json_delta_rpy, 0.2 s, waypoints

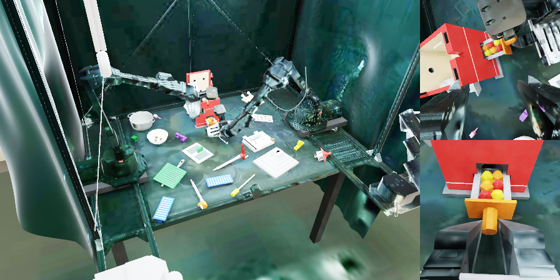R 113 -13 32, 86 2 -51, 3 -100 2, 15. L 90 76 193, 40 -54 -74, -78 22 -59, 55. Camera -1021 484 936, 73 -30 -62, -38 -93 0

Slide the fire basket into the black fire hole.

{"right": {"position": {"x": 9.1, "y": -0.4, "z": -1.0}, "rotation": {"roll": -0.1, "pitch": 0.0, "yaw": 0.0}, "grip": 0.00}, "left": {"position": {"x": 0.0, "y": -0.1, "z": -0.3}}}
